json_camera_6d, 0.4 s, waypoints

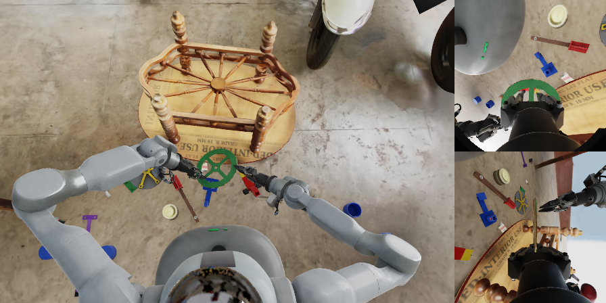R 36 66 1165, -76 -35 55, -32 -53 -79, 6. L -107 102 1160, 51 34 79, -58 -54 61, 36. Camera 1426, 2 -31 -95
{"right": {"position": [0.036, 0.066, 1.165], "rotation": [-0.560, 0.776, -0.291, -0.322, -0.528, -0.786], "gripper": 0.006}, "left": {"position": [-0.107, 0.102, 1.160], "rotation": [-0.630, 0.773, 0.076, -0.583, -0.535, 0.611], "gripper": 0.036}}

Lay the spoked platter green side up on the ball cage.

{"right": {"position": [0.036, 0.066, 1.165], "rotation": [-0.559, 0.776, -0.292, -0.322, -0.528, -0.786], "gripper": 0.000}, "left": {"position": [-0.098, 0.108, 1.180], "rotation": [-0.635, 0.769, 0.073, -0.584, -0.541, 0.605], "gripper": 0.033}}
